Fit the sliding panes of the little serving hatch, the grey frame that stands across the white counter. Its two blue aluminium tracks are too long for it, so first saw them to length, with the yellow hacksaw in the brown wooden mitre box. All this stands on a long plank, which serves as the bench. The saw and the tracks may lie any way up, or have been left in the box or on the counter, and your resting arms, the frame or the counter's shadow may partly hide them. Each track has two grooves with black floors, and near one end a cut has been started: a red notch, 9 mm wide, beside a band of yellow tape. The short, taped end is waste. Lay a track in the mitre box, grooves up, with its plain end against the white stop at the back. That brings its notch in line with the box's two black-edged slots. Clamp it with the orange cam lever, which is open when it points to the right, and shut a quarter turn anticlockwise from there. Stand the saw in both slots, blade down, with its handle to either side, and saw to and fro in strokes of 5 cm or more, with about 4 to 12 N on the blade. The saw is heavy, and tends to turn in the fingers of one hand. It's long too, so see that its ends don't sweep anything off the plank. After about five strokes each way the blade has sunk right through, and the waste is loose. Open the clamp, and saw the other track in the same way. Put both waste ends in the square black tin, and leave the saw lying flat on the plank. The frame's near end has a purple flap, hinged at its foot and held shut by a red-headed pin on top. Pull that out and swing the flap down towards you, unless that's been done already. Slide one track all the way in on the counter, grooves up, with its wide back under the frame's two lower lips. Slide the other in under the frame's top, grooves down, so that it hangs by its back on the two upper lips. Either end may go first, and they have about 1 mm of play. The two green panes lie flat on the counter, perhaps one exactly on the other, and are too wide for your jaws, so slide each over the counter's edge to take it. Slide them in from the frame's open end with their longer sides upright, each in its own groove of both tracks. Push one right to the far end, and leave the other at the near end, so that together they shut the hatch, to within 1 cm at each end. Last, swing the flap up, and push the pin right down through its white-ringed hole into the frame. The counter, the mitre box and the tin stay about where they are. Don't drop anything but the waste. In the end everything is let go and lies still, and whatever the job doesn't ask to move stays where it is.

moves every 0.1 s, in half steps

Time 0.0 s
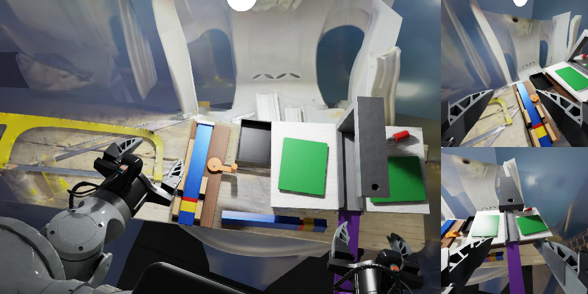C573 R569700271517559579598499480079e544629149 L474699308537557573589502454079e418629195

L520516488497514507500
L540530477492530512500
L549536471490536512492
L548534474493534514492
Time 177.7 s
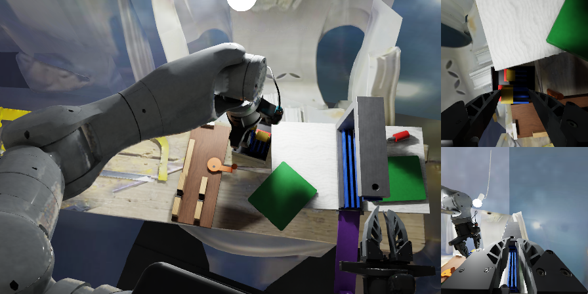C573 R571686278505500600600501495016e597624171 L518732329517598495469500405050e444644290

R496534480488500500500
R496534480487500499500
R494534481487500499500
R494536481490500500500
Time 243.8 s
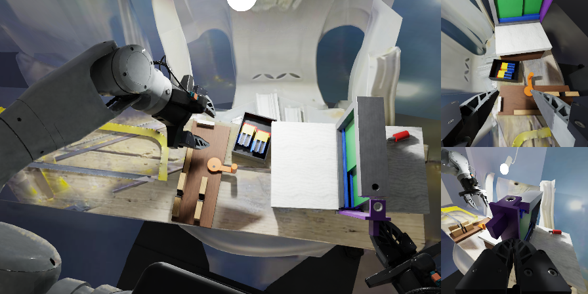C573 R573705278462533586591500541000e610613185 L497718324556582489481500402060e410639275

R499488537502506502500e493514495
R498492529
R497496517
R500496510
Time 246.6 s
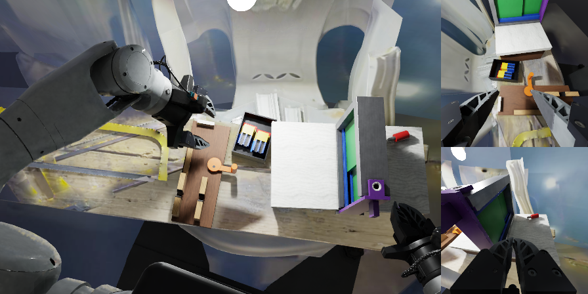C573 R588711285483550585598514511006e610613186 L497718324556582489481500402060e410639275

R540506547481526508506
R541502551481528508500
R535500550482528510505
R533496552484526510500
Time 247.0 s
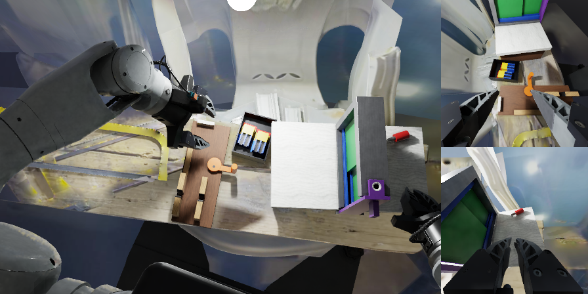C573 R596714292496563577597520488012e610616188 L497718324556582489481500402060e410639275

R531496553481526508505
R530494555481528508500
R526490556484528510505
R524490556484528510500
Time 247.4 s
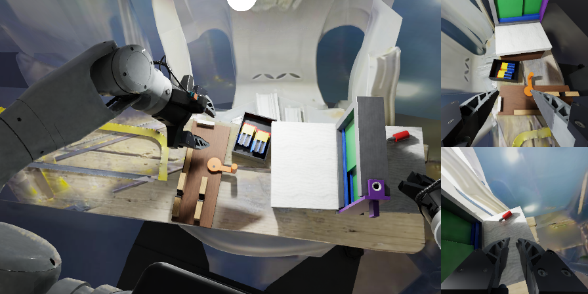C573 R601715300506576565591522465018e609622194 L497718324556582489481500402060e410639275

R524490556483528508505
R520488555483528508500
R515488554484528510506
R512488557484528510500
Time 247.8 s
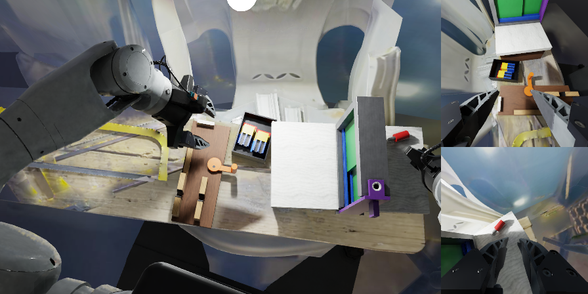C573 R605715309514585550580520444024e605630204 L497718324556582489481500402060e410639275

R509488555484530510506
R505486554484530510500
R502488551482528510506
R498490549484528510500e460528582
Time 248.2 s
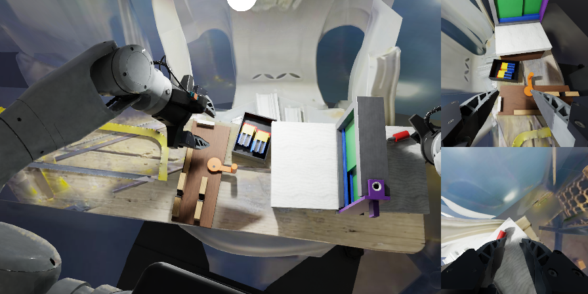C573 R606714317518593533565514425031e599637219 L497718324556582489481500402060e410639275

R495492544484530510505e458522582
R488496539482530512500
R493494528491516508500
R493496524493516507500
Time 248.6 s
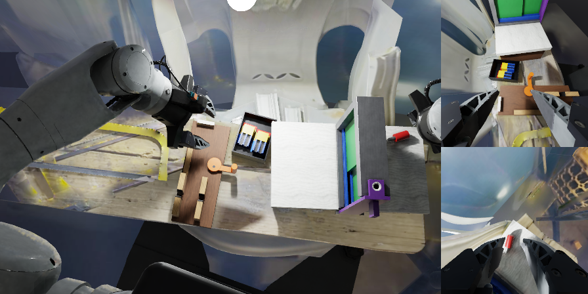C573 R605714322517597519551508414035e592640232 L497718324556582489481500402060e410639275

R493504514487522507500
R486500519491518508500
R489500515493514506500
R493504506493512506500
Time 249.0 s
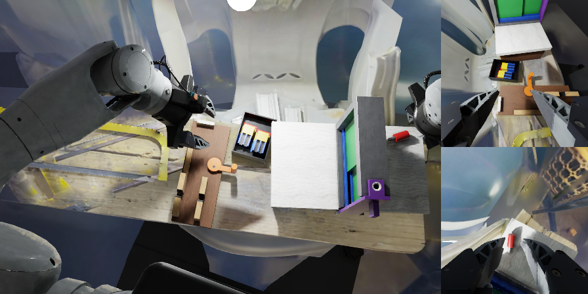C573 R603716323515598510540503408035e588639240 L497718324556582489481500402060e410639275

R489506506495512505500
R493506506495512505500
R491504506493512506500e495486527
R495502505495510503500e500484520
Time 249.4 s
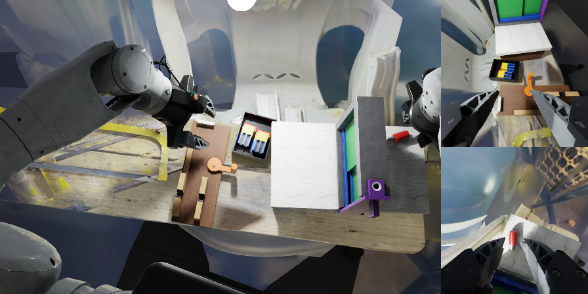C573 R601717324512599504532500405035e586638244 L497718324556582489481500402060e410639275

R501498504
R498498502
R498498502
R498498502
R498498502
R498498502
R498498502
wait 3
R496520501500498500500
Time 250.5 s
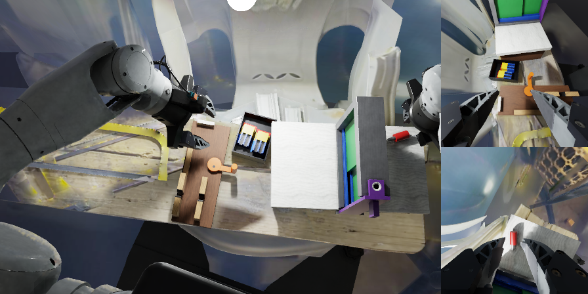C573 R601718324512599504531500405035e586637246 L497718324556582489481500402060e410639275

R496540501500496500500
R500546498
R504540499
R504526499
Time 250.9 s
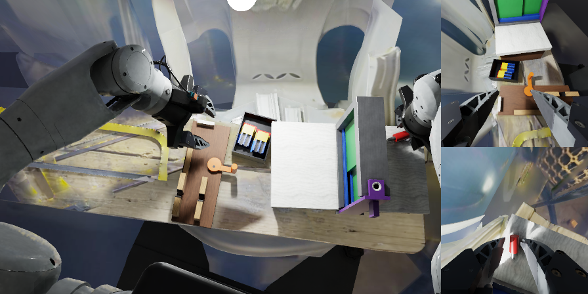C573 R601726324512599504533500405035e583637248 L497718324556582489481500402060e410639275

R502516500
R502508500500498500465
R500502500500498500465
R502500500502500500480
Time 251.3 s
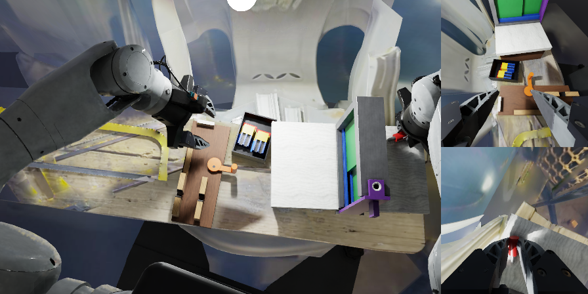C573 R601727324511599504533500406016e583637249 L497718324556582489481500402060e410639275

R502500500502500500485
R502502500500500500485
R502502500500500500485
R504462497503498495490
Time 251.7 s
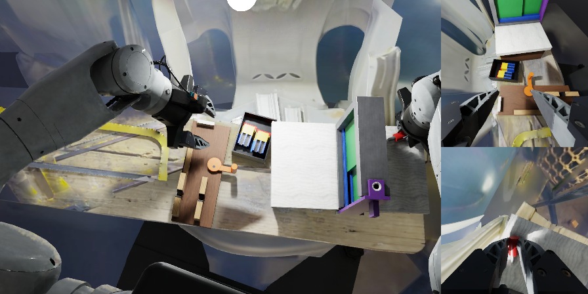C573 R601726324512599504533500406016e584637247 L497718324556582489481500402060e410639275

R503426495509496492490
R505432493519490484490
R507456484524486477490
R501470475523484475490
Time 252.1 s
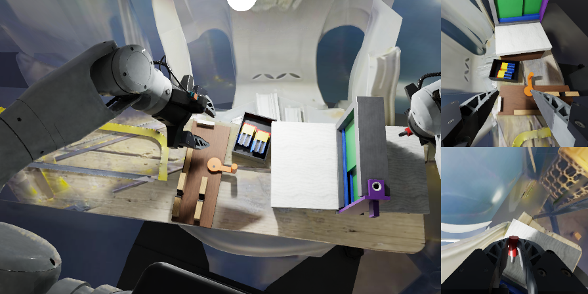C573 R603713323525595519540508409016e591639234 L497718324556582489481500402060e410639275

R501472475523482475490
R497470476521482475490
R497470474521484475490
R493468475523484475490
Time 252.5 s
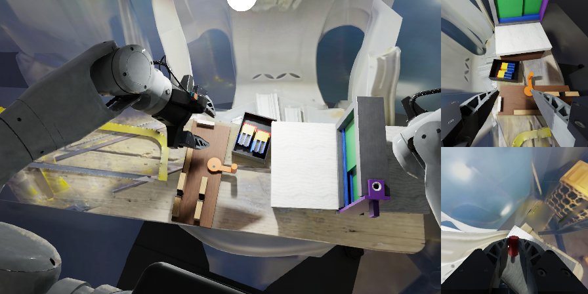C573 R603706320539584539552515416016e597639220 L497718324556582489481500402060e410639275

R492470473521484475490
R488468474521484475490
R488466474523484475490
R484466473521484475490
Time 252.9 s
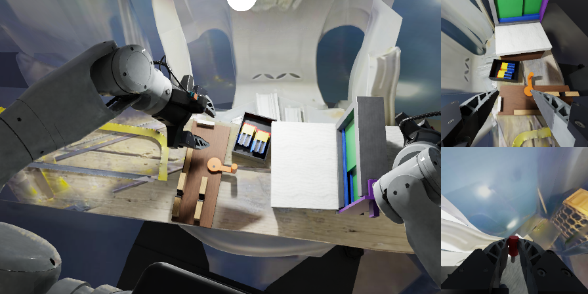C573 R602697316548566557564518425016e601636209 L497718324556582489481500402060e410639275

R482468471521484475490
R478466472521484475490
R477468468519484476490
R473466469521484475490
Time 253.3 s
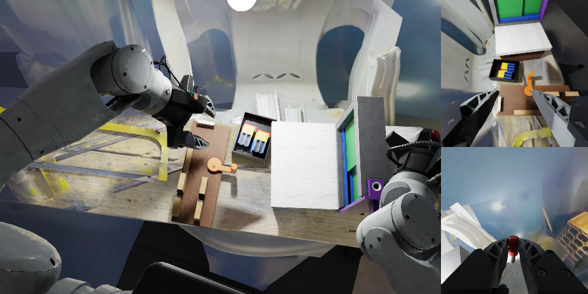C573 R598688312552544573575517436016e603633201 L497718324556582489481500402060e410639275

R471466469521484475490
R465468466519484476490
R464466465519486476490
R455470460521486475490
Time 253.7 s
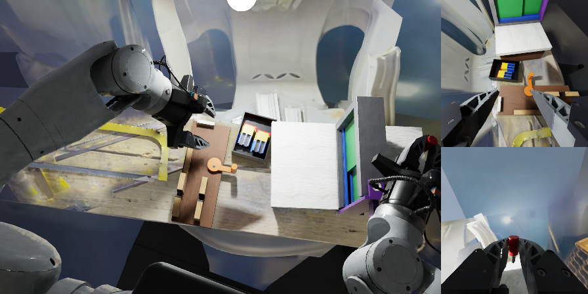C573 R591679306550520584584512447016e603632195 L497718324556582489481500402060e410639275

R450472457521484475490
R446484454518486478490
R448490454514488481490
R455498462509490486490
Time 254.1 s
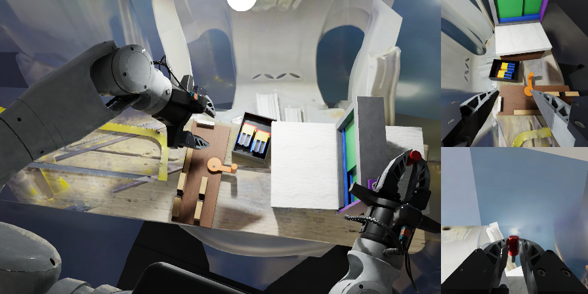C573 R581673298543500590590505457016e601633191 L497718324556582489481500402060e410639275

R463504469508494490490e476516472
R468504474507496493490e472520471
R474508475503498495490
R480504482503498495490
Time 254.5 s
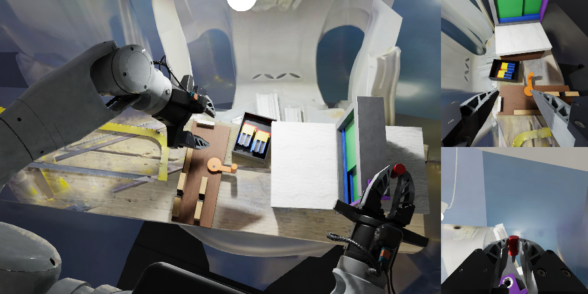C573 R575673293540493591592502460016e597636187 L497718324556582489481500402060e410639275

R483504485503498495490
R485504487503496495490
R487504488e481508477
R490504490e478508474
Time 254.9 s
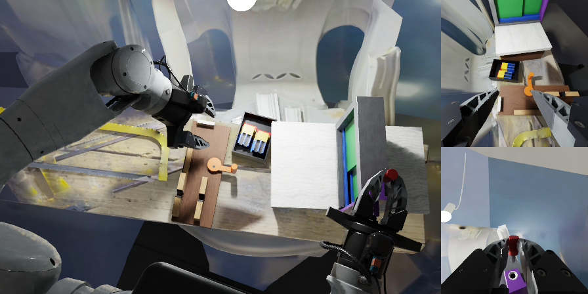C573 R572674291538490592592501462016e594637184 L497718324556582489481500402060e410639275

R494504489502500498490
R492500491
R492502491502500498490
R493500495
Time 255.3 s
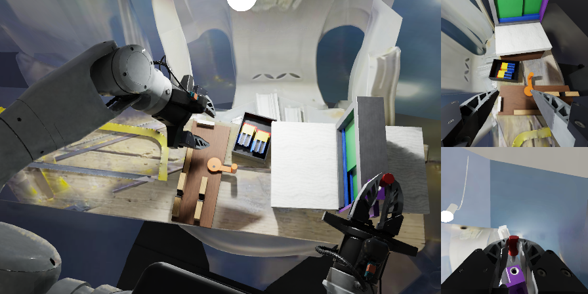C573 R570674290538488592593500462016e592638182 L497718324556582489481500402060e410639275

R498502498e487504486
Re489502488
hold
hold
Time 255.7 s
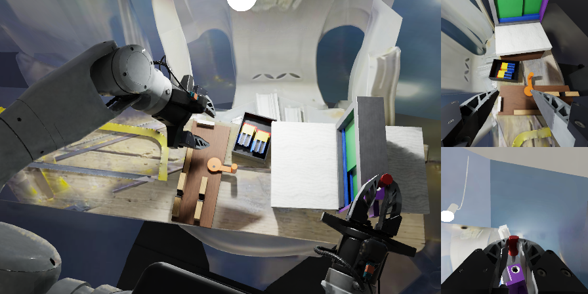C573 R570674289538488592593500462016e591638181 L497718324556582489481500402060e410639275

hold
R502504500
R504510499498500498490
R504512499496500501490
R506512501
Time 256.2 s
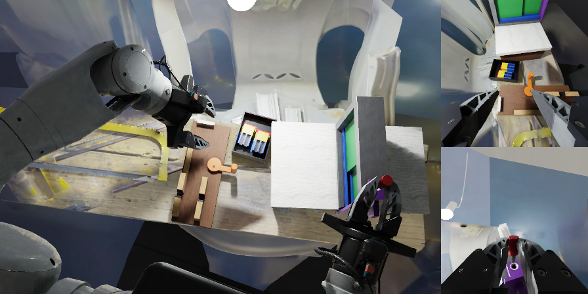C573 R570676289538490592592499462016e591639181 L497718324556582489481500402060e410639275

R504514501
R502516502e488506492
R500514502e486508491
R502514498
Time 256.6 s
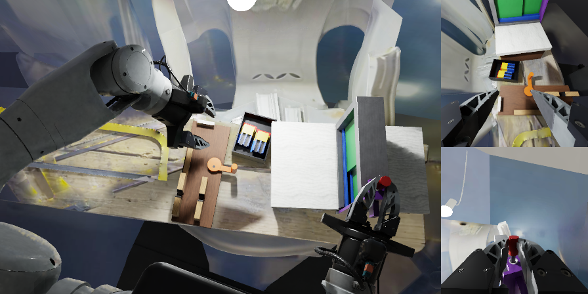C573 R571679290538490592593499462016e589640180 L497718324556582489481500402060e410639275

R500510498
R500510500
R500512500
R498512500
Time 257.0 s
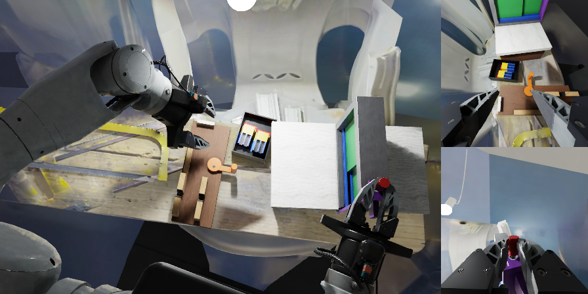C573 R571681289538490592592499462016e588641180 L497718324556582489481500402060e410639275

R500512500
R500508500
R500506498
R498504498
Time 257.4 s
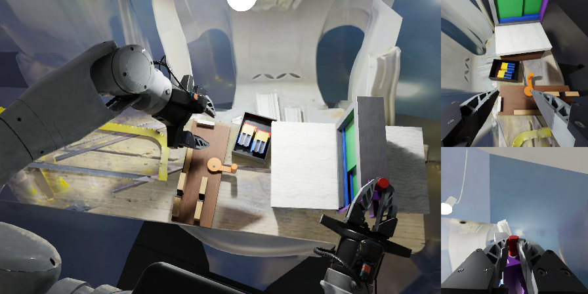C573 R571682290538489592593499462016e587641181 L497718324556582489481500402060e410639275

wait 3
R500506498
R500508500
R500506500498500500525
R500504498498500500525
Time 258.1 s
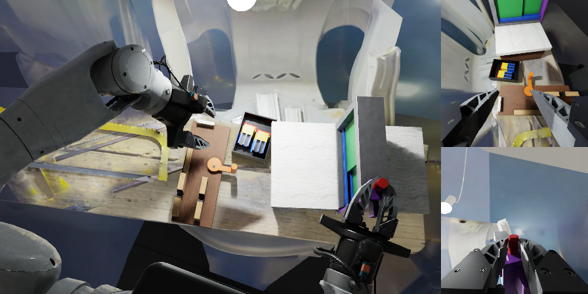C573 R571683290538490592592499462029e587641181 L497718324556582489481500402060e410639275

R500502498498498500519
hold
hold
hold
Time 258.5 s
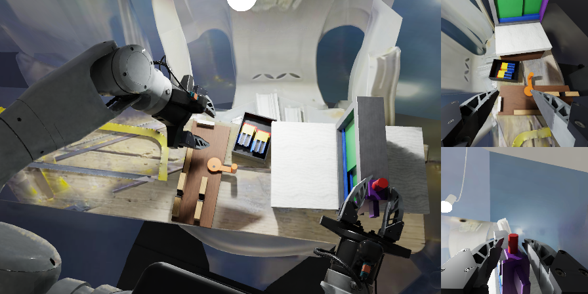C573 R571683289537491592593499462040e587641180 L497718324556582489481500402060e410639275

hold
R488500472
R477500446
R473504440
R475504440e477490458
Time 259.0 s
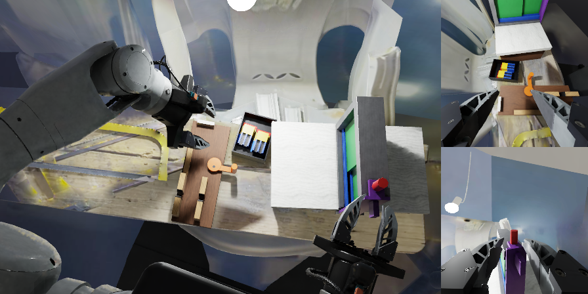C573 R567683280537490593593499463040e586639176 L497718324556582489481500402060e410639275

R475502440e472488453
R480504441
R489502466
R491500475
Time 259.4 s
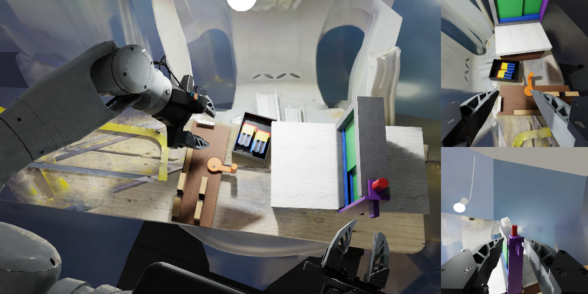C573 R563683270537491593593499463040e583637169 L497718324556582489481500402060e410639275

R490498473e474494473
R490500471e469492468
R495502475
R496502480
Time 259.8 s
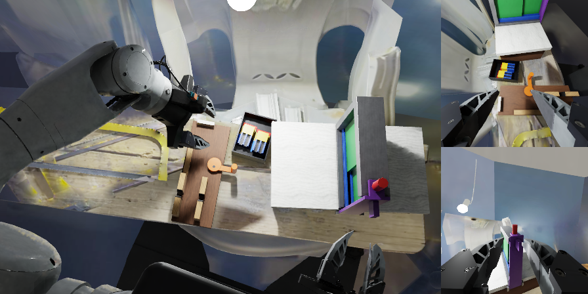C573 R561683265537491593593499463040e579635164 L497718324556582489481500402060e410639275

R497502486
R498500488e478496482
R498500488e476496481
R499502486
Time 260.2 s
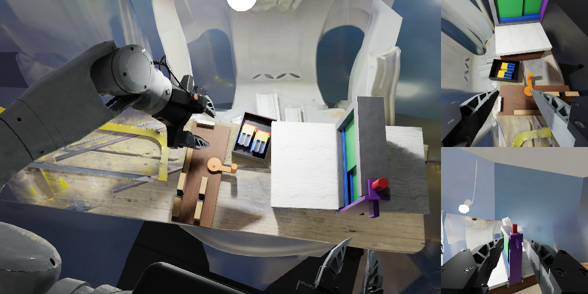C573 R560683263537491593593499463040e576634162 L497718324556582489481500402060e410639275

R498500490
R500500492
Re486500491
Re486500493
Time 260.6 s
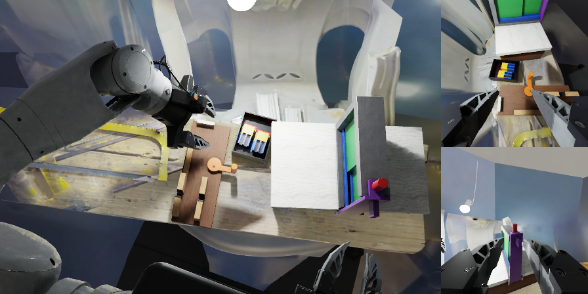C573 R559683262537491593593499463040e575633160 L497718324556582489481500402060e410639275

hold
hold
hold
hold
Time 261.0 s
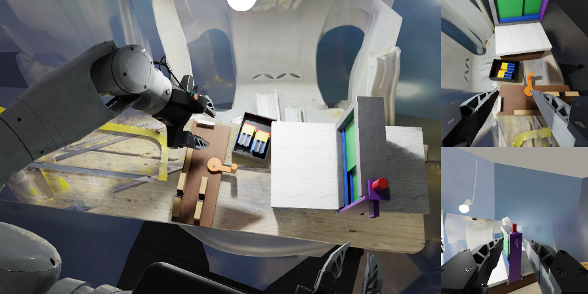C573 R560683262537491592593499463040e575633160 L497718324556582489481500402060e410639275

hold
hold
hold
hold
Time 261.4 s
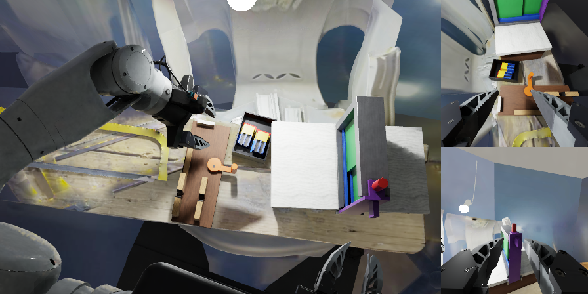C573 R560683262537491592593499463040e574633160 L497718324556582489481500402060e410639275

hold
hold
hold
hold
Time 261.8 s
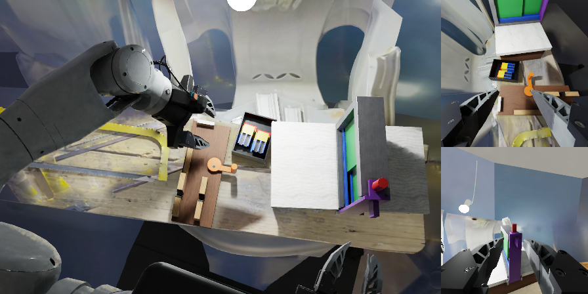C573 R560683262537491592593499463040e574633160 L497718324556582489481500402060e410639275

done
